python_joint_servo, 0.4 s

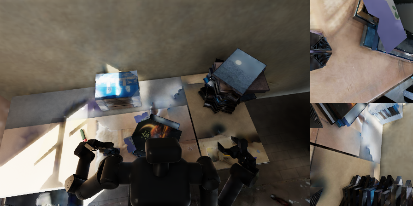R joints 34 -8 -60 -137 -4 41 75, 264 -450 306, 75 30 -59, 36 -93 -2, 103. L joints 20 43 5 -85 -16 -27 -76, 213 316 52, -8 -57 -82, -99 15 0, 3. Camera -101 36 1538, 46 -1 -89, 1 -100 1
right.servo_j([0.593, -0.137, -1.040, -2.392, -0.077, 0.709, 1.302])
right.gripper.move(0.103)
left.servo_j([0.347, 0.745, 0.085, -1.478, -0.281, -0.476, -1.330])
left.gripper.move(0.003)

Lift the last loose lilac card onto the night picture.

left.servo_j([0.338, 0.743, 0.077, -1.461, -0.286, -0.485, -1.324])
